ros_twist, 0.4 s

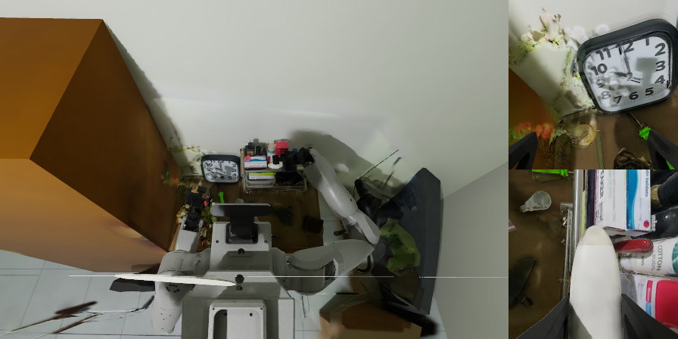R 552 -187 398, 25 48 -84, 95 4 31, 41. L 442 235 321, 92 -2 -39, -15 -94 -32, 89. Camera -107 -28 1520, 49 -2 -87, -1 -100 1

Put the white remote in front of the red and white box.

right_twist: {linear: {x: 0.010, y: -0.001, z: -0.002}, angular: {x: 0.00, y: 0.00, z: 0.00}}
right_gripper: {position: 0.036}
left_twist: {linear: {x: 0.000, y: 0.000, z: 0.000}, angular: {x: 0.00, y: 0.00, z: 0.00}}
left_gripper: {position: 0.089}
